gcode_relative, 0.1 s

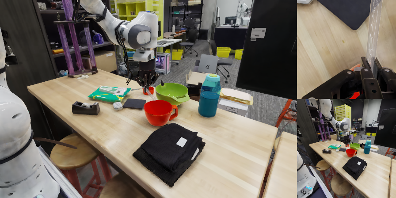R 558 -2 138, 2 8 -100, 87 -49 -2, 10. Camera -28 -473 482, 70 54 -47, 61 -79 -2

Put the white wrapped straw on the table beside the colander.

G91 G1 X3.4 Y4.2 Z-1.3 A-0.6 B0.2 C-4.2 S9.0
